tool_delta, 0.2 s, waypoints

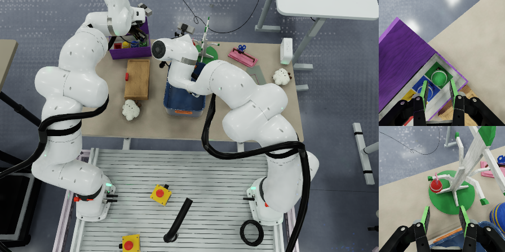R 17 1027 843, 38 71 60, 89 -9 -45, 59. L -240 1054 935, 16 97 20, 77 0 -63, 44. Camera 1149, 2 92 39, 100 -2 0

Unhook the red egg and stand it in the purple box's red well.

R510479534497508511501 L500500499500500500499
